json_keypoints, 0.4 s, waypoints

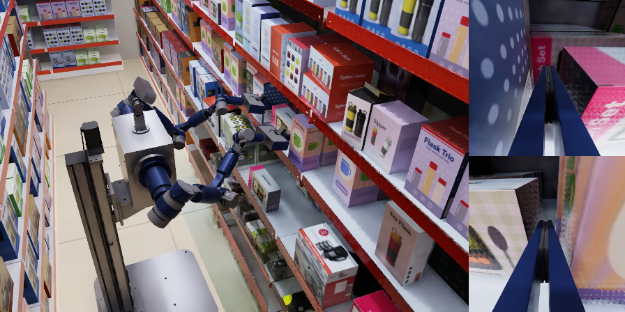R 755 12 427, 96 6 -26, 5 -100 -3, 0. L 800 289 447, 95 -16 -25, -16 -99 3, 0. Base. Camera -140 -1387 1442, 32 76 -56, 92 -39 0
{"right": {"points": [639.0, 5.2, 457.8, 754.3, 21.9, 427.3, 755.2, 2.0, 426.7]}, "left": {"points": [685.8, 308.0, 477.8, 798.7, 278.9, 447.6, 801.8, 298.7, 447.0]}, "base": [0.0, 0.0, 0.000]}

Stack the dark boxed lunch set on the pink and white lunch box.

{"right": {"points": [655.2, 6.5, 456.9, 770.5, 22.2, 426.0, 771.3, 2.2, 425.3]}, "left": {"points": [687.5, 305.6, 465.8, 800.5, 277.2, 435.5, 803.6, 297.0, 435.0]}}
